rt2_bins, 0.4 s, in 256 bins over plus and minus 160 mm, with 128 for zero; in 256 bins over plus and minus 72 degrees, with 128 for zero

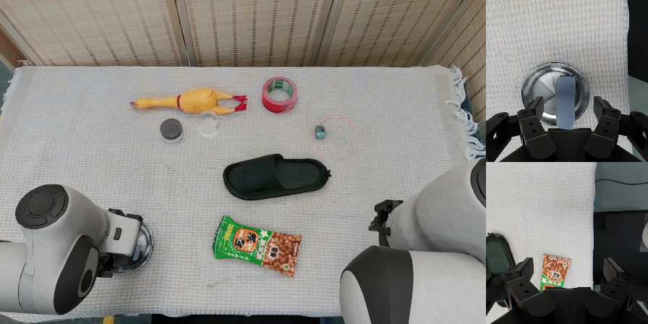R 336 -253 301, 1 -1 -100, -100 0 -1, 85. L 351 255 117, 0 0 -100, -100 7 0, 62. Camera 224 -29 893, 42 2 -91, 6 -100 0

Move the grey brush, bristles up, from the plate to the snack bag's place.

0 128 128 128 128 128 128 0 129 128 120 128 128 128 69
